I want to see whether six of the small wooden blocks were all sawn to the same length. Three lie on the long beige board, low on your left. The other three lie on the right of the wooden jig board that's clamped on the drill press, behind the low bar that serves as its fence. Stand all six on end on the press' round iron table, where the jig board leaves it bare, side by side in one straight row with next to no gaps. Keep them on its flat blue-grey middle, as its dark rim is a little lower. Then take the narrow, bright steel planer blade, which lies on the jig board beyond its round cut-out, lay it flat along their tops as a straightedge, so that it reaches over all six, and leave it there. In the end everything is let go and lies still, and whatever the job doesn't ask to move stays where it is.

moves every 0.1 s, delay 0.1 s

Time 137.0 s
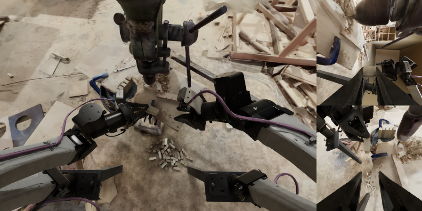C569 R519614290425564513529515594036 L490616298584527547527404507022

R520497496504507501500 L452513500517510531490
R522498501503508501512 L453511500517511532490
R523499503502509501512 L455506502518511531490
R523503506500509500519 L457502504520512530490
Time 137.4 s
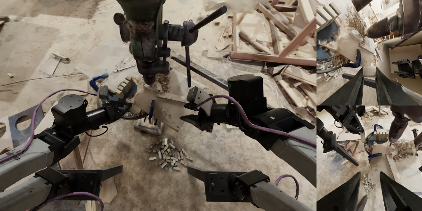C569 R524609290424561523536510593044 L474619301575543550554416492022

R522506506499509500514 L457502505520512530490
R520508505498508500518 L458504506521512531490
R518508504498507500511 L460502509522512532490
R516507503498506500514 L465505513525513533490
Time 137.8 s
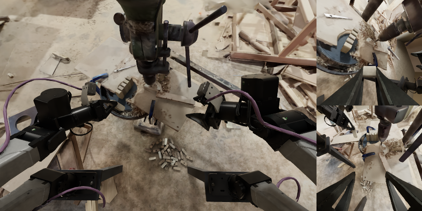C569 R531608294426560532545508589068 L459622304564554554574438475022

R515507502498506500509 L468507518527512534490
R513507501498505499511 L482515523526511533490
R511507500499505499506 L492523526525509532490
R509507499498504499507 L500524525522506527490
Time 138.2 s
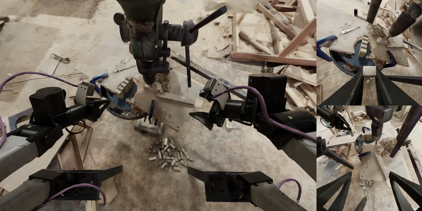C569 R535608297428559536550508586082 L451627308552560560585469457022

R509507500498504499500 L504517525521505523490
R508509499498503499500 L502502526520503516490
R507508499498503499500 L501494524518501511490
R505508498498502499500 L500489517514500506490
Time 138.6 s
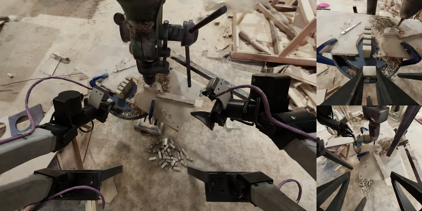C569 R536607298429559538552508585087 L452637311544564563586491450022

R505508497 L500490511510501504490
R504509497 L500491507507501502490
R504508497 L500494505505501502490
R504508497 L500496503503501501490
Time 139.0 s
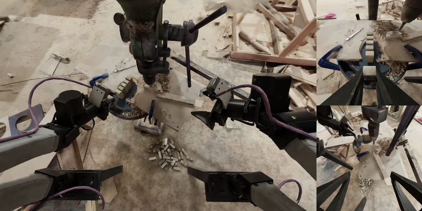C569 R537607298429559538552508585087 L452635315541559569586499449022

R504509497 L500497502
R503508496 L500497502
R502506497 L501498501
R501503499 L501498501
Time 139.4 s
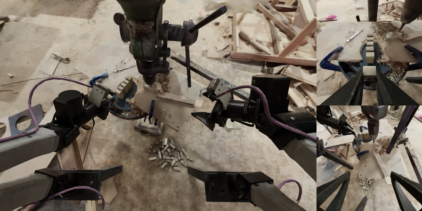C569 R537609297429560538553509584087 L452635315541558570586501448022

hold
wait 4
L502501504499500501490
L504503506
L506505509497500502490
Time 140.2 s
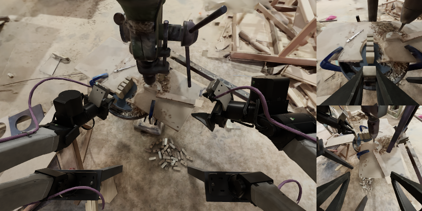C569 R537610297430560538553509584087 L452635316541559570586501448022

L507506511496501502490
L506506510496500501490
L504508506496500501490
L503510502495500501490
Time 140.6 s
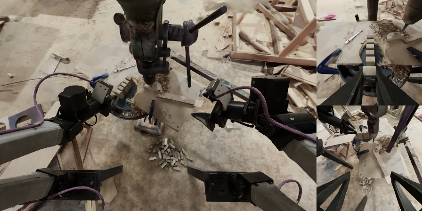C569 R537610297430560538553509584087 L454636319541560568585501448022

L502510502496500501490
L502508503496500501490
L503508502496500501490
L503507502497500501490
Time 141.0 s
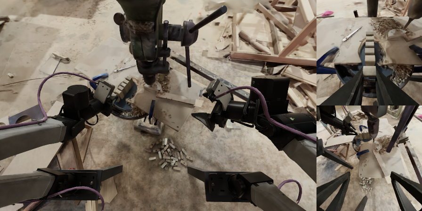C569 R537610297430560538553509584087 L454639319540563566585501447022

L502507502497500501490
L501508501496500501490
L501507502497500501490
L501505502
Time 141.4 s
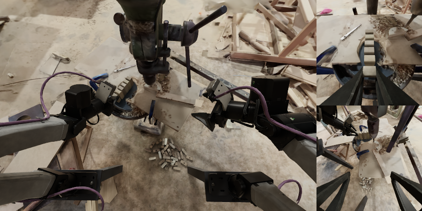C569 R537610297430560538553509584087 L455641320540565565585500447022

L501504500
L501502501
L501502501
L501502501
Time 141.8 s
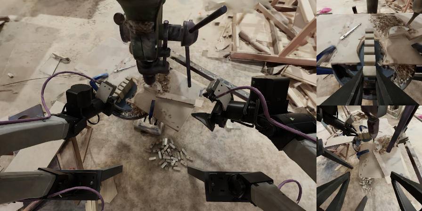C569 R537610297430560538553509584087 L455641320540565564585500447022

L501502500
L500502499
L500502499
hold
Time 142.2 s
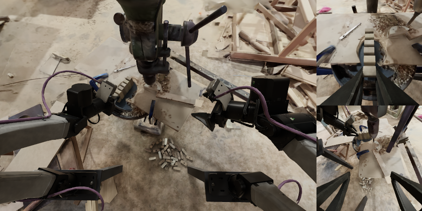C569 R537610297430560538553509584087 L455642320540566564585500447022

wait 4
L500501500
L500502501499500500490
L501502501
hold
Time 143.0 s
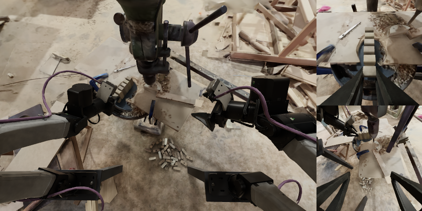C569 R537610297430560538553509584087 L455642320540566563585500447022

hold
hold
L500502499
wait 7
L500501499499500500521
L500501499499500500521
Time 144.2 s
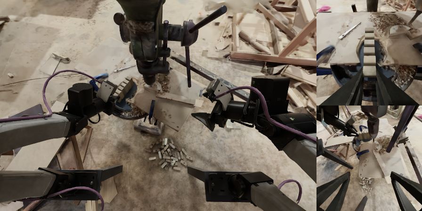C569 R537610297430560538553509584087 L455642320540566563585500447025

L500501499500500500515
L500498500
L500497501
L500497501
L500497501
L500497501
L500492502502500499500
L500487502504500499500
L496474497508499497500
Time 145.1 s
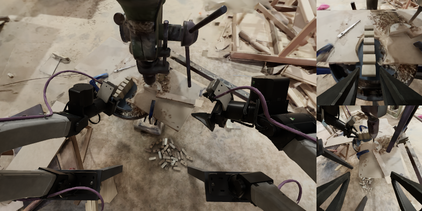C569 R537610297430560538553509584087 L455643320540567563585499447042

L493463490512499496500
L486458492512501498500
L482457499510503499500
L477468515502508504500
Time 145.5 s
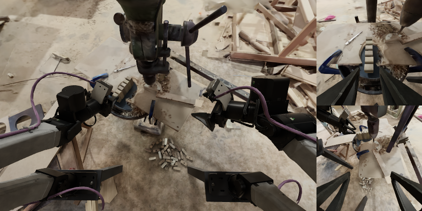C569 R537610297430560538553509584087 L453632318541558570585503447042

L478479525495513508500
L486490534490519510500
L493504532486522512500
L502522527483524512500
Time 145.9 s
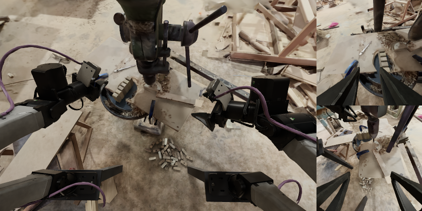C569 R537610297430560538553509584087 L446620332543559569581510442042

L508529524482524513500
L512532524483523512495
L514532524484521512495
L517532522485520511495
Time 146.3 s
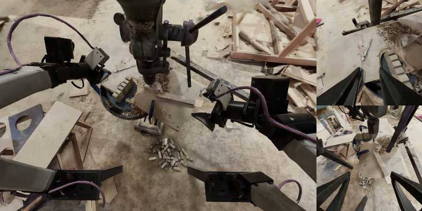C569 R537610297430560538553509584087 L447626347546573551566511426039

L519532519485520510500
L518531515485518510500
L515531513486516510500
L511529508486514510500
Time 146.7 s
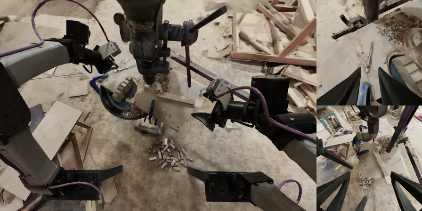C569 R537610297430560538553509584087 L454633359546581537551510414036

L509528506487513509500
L505524499488510507500
L502520493489508506500
L499516487490505504500
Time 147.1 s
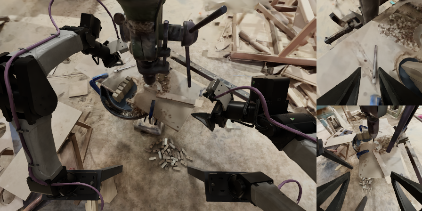C569 R537610297430560538553509584087 L458639367543586527540509409036

L498512487492503503500
L499510488493502502500
L499510490494502501500
L500509491495502501500
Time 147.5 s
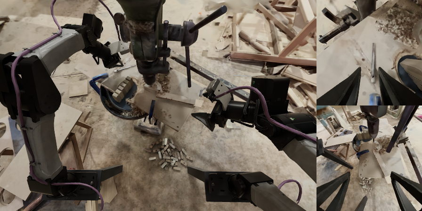C569 R537610297430560538553509584087 L457640365542588523538506408036

L500509492495502501500
L500509493495501501500
L500506495497501500500
L500502497
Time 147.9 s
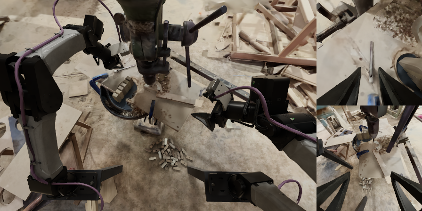C569 R537610297430560538553509584087 L457642364541589519537503407036

hold
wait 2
L502504500
L504509500
L506515501499501500500
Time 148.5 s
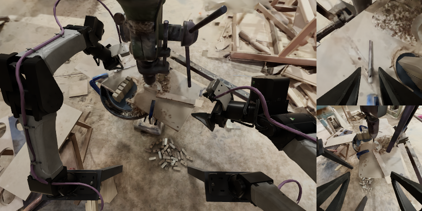C569 R537610297430560538553509584087 L457642364541589519537503407036

L507521500
L506522501
L504517502499500500500
L502512503
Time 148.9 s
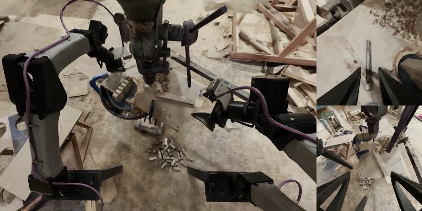C569 R537610297430560538553509584087 L459647363541590516535501406036

L501510503499500500500
L501509504
L501508504
L500509501
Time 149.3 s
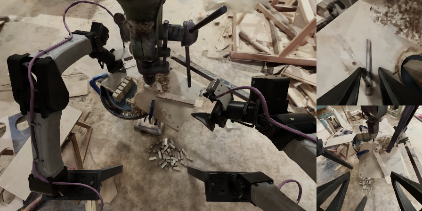C569 R537610297430560538553509584087 L459649363541590515535500406036

L500508501
L500509501
L500508501
L500509501
L500508501
L500508501
L500508501
L500508501499500500464
L500508501499500500464
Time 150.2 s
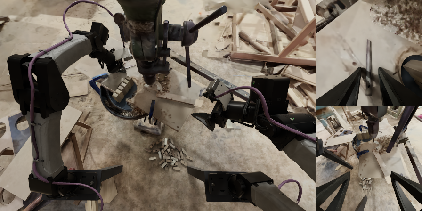C569 R537610297430560538553509584087 L459649363541590515535500406026

L499509501500499501486
L497509496498499501492
L497509495497499502492
L496509494497499502492
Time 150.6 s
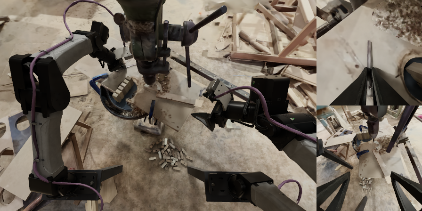C569 R537610297430560538553509584087 L460649365543589517535502406009

L496509494497499502492
L496509494497499502492
L496509493497499502492
L496509493496499502492
L496503494497499502492
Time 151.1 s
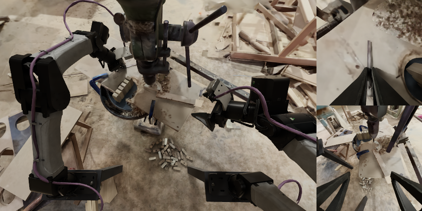C569 R537610297430560538553509584087 L460649365543588518535502406009

L496498495499499502492
L497482497501499501492
L497467498504499501492
L494451493505495500492
L493435489507492499492
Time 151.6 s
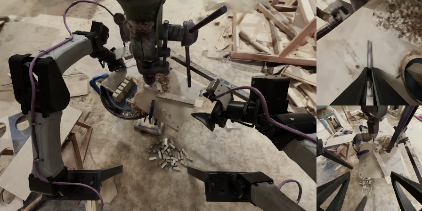C569 R537610297430560538553509584087 L460649365543588518535502406009

L488423483507481498492
L485413485509472496492
L480416481510468495492
L477424478510467494492
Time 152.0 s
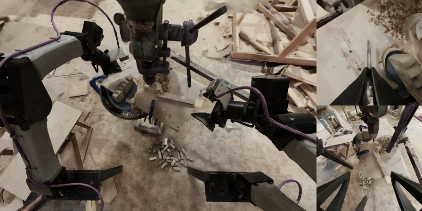C569 R537610297430560538553509584087 L457642355538590519546499411009

L474438471509469494492
L472447467508470494492
L477455465509471495492
L484459465510471495492
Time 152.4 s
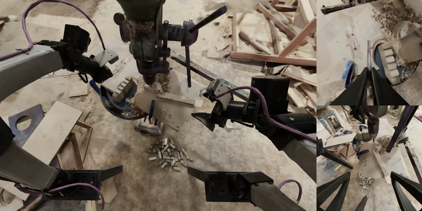C569 R537610297430560538553509584087 L449630339532590530571499429009

L508470479511478496492
L528480493511484496492
L538486507511490496492
L534488510510492496492
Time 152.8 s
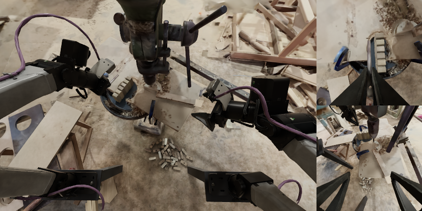C569 R537610297430560538553509584087 L452629328526590536582500442009

L521485514509492496492
L513486514508493497492
L506484512507494497492
L503481511507495497492
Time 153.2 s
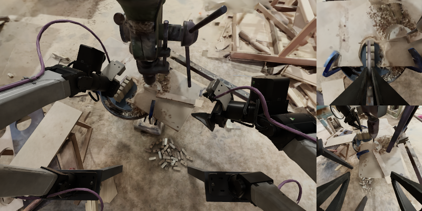C569 R537610297430560538553509584087 L459631328525589539584500445009

L502480510507496497492
L502480509507497497492
L502480509507498497492
L503481508507498497492
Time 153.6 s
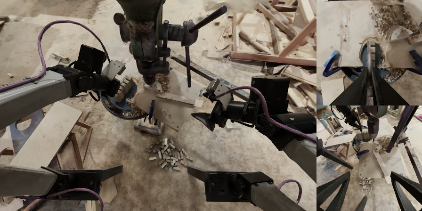C569 R537610297430560538553509584087 L459631329525588539585500447009

L502481507506498497492
L502483506505499498492
L501485504505500498492
L501489503504500499492
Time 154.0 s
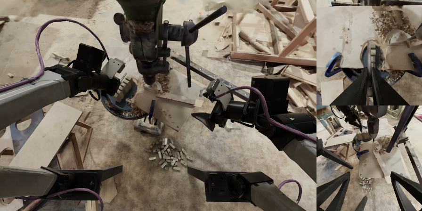C569 R537610297430560538553509584087 L460629330526587543585500448009

L501493502
hold
L500502499
L500502499
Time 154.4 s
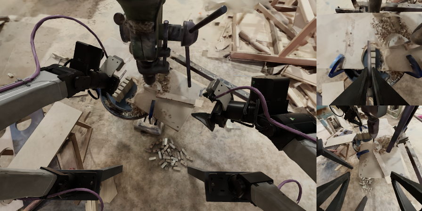C569 R537610297430560538553509584087 L460626331526585546586501448009

L500502499
L500502499
L500502499
L499502499
L500502499
L500502499
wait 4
L500505499
L501509499499501500492
L502513499500502499492
L504515500500503499492
L504513501500503499492
L504513502500503499492
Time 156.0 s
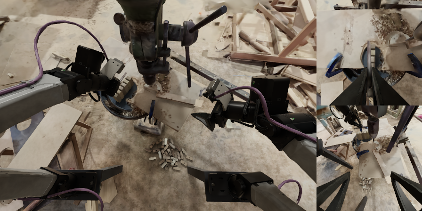C569 R537610297430560538553509584087 L460629330526585545585501448009

L505512502500504499492
L505513500499504499492
L504513500499504500492
L504512500498504500492
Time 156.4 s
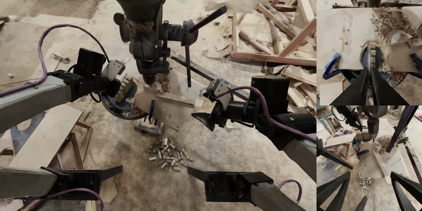C569 R537610297430560538553509584087 L460631330527585545585501448009

L504512500498503500492
L504512500498503500492
L504510500498503500492
L503510500498503500492
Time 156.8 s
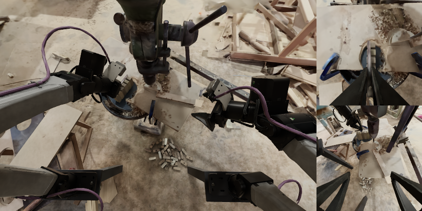C569 R537610297430560538553509584087 L460633330527586544585501447009

L503509500498503500492
L503508500498503500492
L503506500499503499492
L503505500499503499492
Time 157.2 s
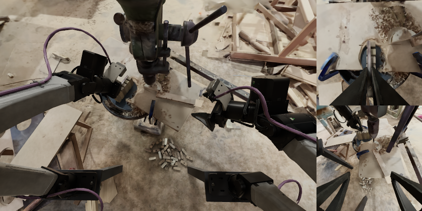C569 R537610297430560538553509584087 L460634330526586544585501447009

L503505500499503499492
L503506500
L502505500
L501503500
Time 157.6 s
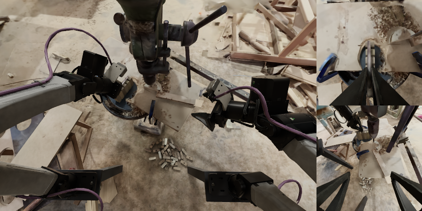C569 R537610297430560538553509584087 L461635329527586543584500446009

L501500501
hold
hold
hold
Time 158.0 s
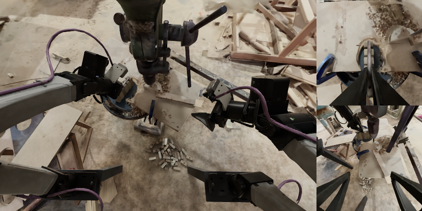C569 R537610297430560538553509584087 L461636329528586542583500444009

hold
L500499501500499500524
L500499501500499500524
L500499501500499500518
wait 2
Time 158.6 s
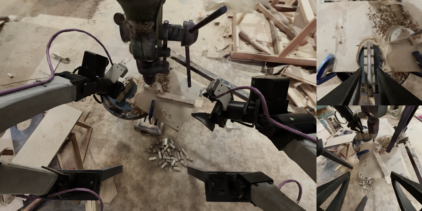C569 R537610297430560538553509584087 L461636329529586542583500444032

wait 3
L499496500501500500500
L499492501502499500500
L500479501505500498500
L500465502509500497500
L496450496513499496516
L493441489516499495516
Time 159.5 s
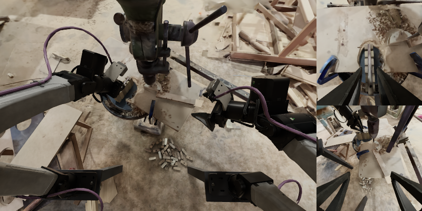C569 R537610297430560538553509584087 L461633330529585544583500444032

L486449477515498495532
L482462471512497496524
L481475473509497497526
L482480479507497498515
